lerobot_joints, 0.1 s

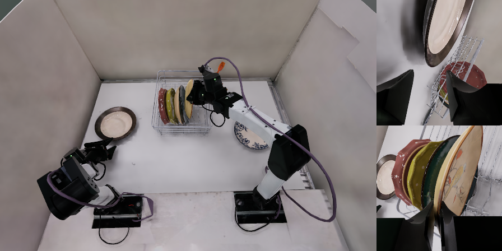R joints 32 99 82 -12 -4 27, 421 -14 230, 70 52 -48, 32 -84 -44, 8. L joints 41 79 12 29 38 -69, 280 381 56, 87 -5 -49, 50 7 87, 47. Camera -105 8 852, 52 -2 -86, -3 -100 0
{"right_j1.pos": 31.7, "right_j2.pos": 99.2, "right_j3.pos": 82.2, "right_j4.pos": -11.8, "right_j5.pos": -4.4, "right_j6.pos": 27.4, "right_grip.pos": 9, "left_j1.pos": 41.4, "left_j2.pos": 79.1, "left_j3.pos": 11.9, "left_j4.pos": 28.6, "left_j5.pos": 37.7, "left_j6.pos": -69.0, "left_grip.pos": 52}

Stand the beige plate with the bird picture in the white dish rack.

{"right_j1.pos": 31.7, "right_j2.pos": 98.9, "right_j3.pos": 82.0, "right_j4.pos": -11.7, "right_j5.pos": -3.9, "right_j6.pos": 27.4, "right_grip.pos": 0, "left_j1.pos": 41.4, "left_j2.pos": 79.1, "left_j3.pos": 11.9, "left_j4.pos": 28.6, "left_j5.pos": 37.7, "left_j6.pos": -69.0, "left_grip.pos": 52}
